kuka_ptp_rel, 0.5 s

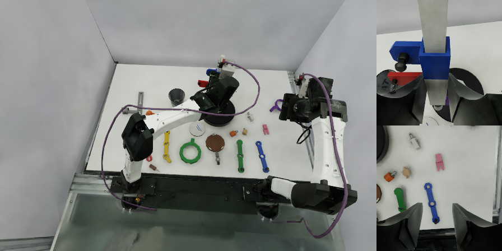R joints -8 71 81 -66 -2 -4, 267 -341 252, 56 -4 -83, -7 -100 1, 45. L joints -55 110 99 -12 -50 -13, 408 -47 280, 97 -3 -25, -6 -99 -8, 28. Camera -159 42 930, 47 3 -88, 6 -100 0

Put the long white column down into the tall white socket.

R: PTP_REL {A1 0.15, A2 -0.01, A3 -0.04, A4 -0.05, A5 -0.40, A6 -0.25}
R: GRIP(46.0)
L: PTP_REL {A1 -1.06, A2 6.04, A3 -3.98, A4 18.56, A5 -0.72, A6 7.48}
L: GRIP(0.0)
